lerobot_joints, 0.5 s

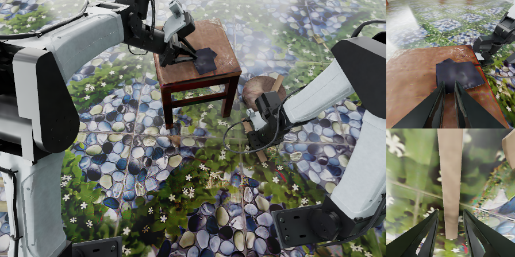R joints 8 124 39 -3 0 -3, 260 -255 13, 5 1 -100, 18 -98 0, 46. L joints -22 139 118 -36 53 51, 474 -44 264, 0 -86 -51, -100 -1 0, 20. Camera 67 18 677, 40 -7 -92, -14 -99 2
{"right_j1.pos": 7.6, "right_j2.pos": 123.5, "right_j3.pos": 39.2, "right_j4.pos": -2.6, "right_j5.pos": -0.4, "right_j6.pos": -2.8, "right_grip.pos": 47, "left_j1.pos": -21.5, "left_j2.pos": 139.4, "left_j3.pos": 117.6, "left_j4.pos": -35.8, "left_j5.pos": 53.1, "left_j6.pos": 51.3, "left_grip.pos": 20}

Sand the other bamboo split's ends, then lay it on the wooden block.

{"right_j1.pos": 7.3, "right_j2.pos": 123.9, "right_j3.pos": 39.4, "right_j4.pos": -3.9, "right_j5.pos": -0.3, "right_j6.pos": -2.6, "right_grip.pos": 0, "left_j1.pos": -21.6, "left_j2.pos": 140.9, "left_j3.pos": 117.6, "left_j4.pos": -37.9, "left_j5.pos": 51.3, "left_j6.pos": 51.1, "left_grip.pos": 20}
